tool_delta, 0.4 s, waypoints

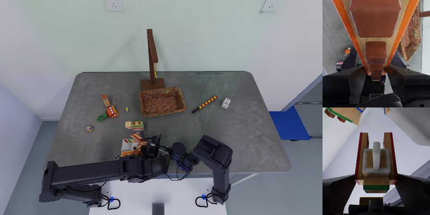R -94 803 304, -97 -10 21, -22 67 -71, 63. L -53 761 261, 10 73 68, 20 -68 70, 31. Camera 955, 1 83 56, 100 -1 0

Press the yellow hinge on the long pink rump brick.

R504497499501502500459 L506497500501503503469
